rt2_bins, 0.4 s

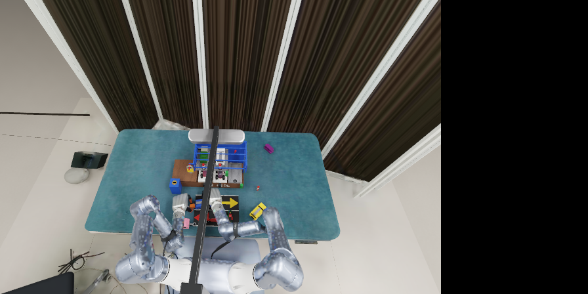R 372 80 40, -17 69 -71, 97 24 0, 40, tips -23 94 112, -39 127 134, -34 77 77, -48 82 64, -65 80 58. L 355 148 27, 12 -49 -86, 97 24 0, 30, tips -5 98 116, 12 121 146, 13 82 72, 32 78 72, 49 80 66. Camera -93 -35 1273, 56 3 -82, 5 -100 0

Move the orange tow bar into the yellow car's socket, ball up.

0 128 128 128 128 128 128 190 128 128 128 128 128 128 128 128 128 128 128 128 128 128 128 129 125 121 128 128 128 163 128 128 128 128 128 128 128 128 128 128 128 128 128 128 128
